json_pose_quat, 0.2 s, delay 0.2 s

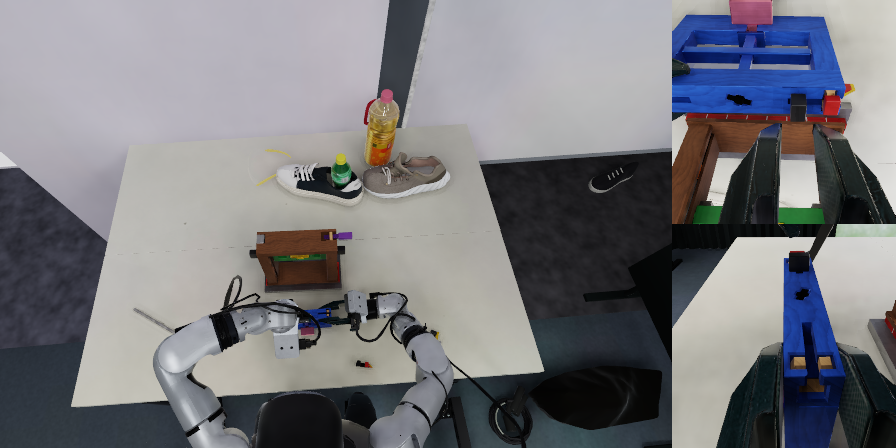R 292 -26 92, -3 99 -13, 100 3 1, 22. L 282 51 140, 26 0 -97, -2 100 0, 16. Camera 36 -40 1035, 47 -3 -88, -5 -100 1
{"right": {"position": [0.292, -0.026, 0.092], "rotation": [0.469, -0.521, -0.542, -0.464], "gripper": 0.022}, "left": {"position": [0.282, 0.051, 0.140], "rotation": [0.129, -0.010, 0.992, 0.000], "gripper": 0.016}}

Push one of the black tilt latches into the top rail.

{"right": {"position": [0.292, -0.025, 0.092], "rotation": [0.468, -0.521, -0.542, -0.463], "gripper": 0.000}, "left": {"position": [0.280, 0.051, 0.147], "rotation": [0.129, -0.008, 0.992, 0.001], "gripper": 0.015}}
